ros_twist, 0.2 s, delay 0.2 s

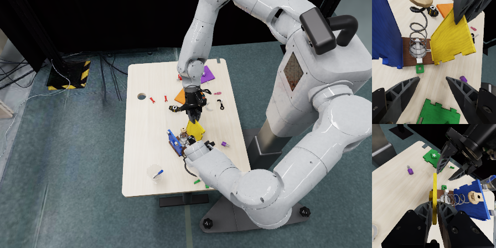R 343 -97 117, -5 54 -84, 84 48 26, 8. L 335 30 68, -9 -50 -86, -89 -35 29, 59. Camera 428 470 1071, -4 -50 -86, -100 9 0

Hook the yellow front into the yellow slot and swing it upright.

right_twist: {linear: {x: 0.018, y: 0.010, z: 0.003}, angular: {x: -0.13, y: 0.17, z: -0.02}}
right_gripper: {position: 0.000}
left_twist: {linear: {x: 0.000, y: 0.000, z: 0.000}, angular: {x: 0.00, y: 0.00, z: 0.00}}
left_gripper: {position: 0.060}
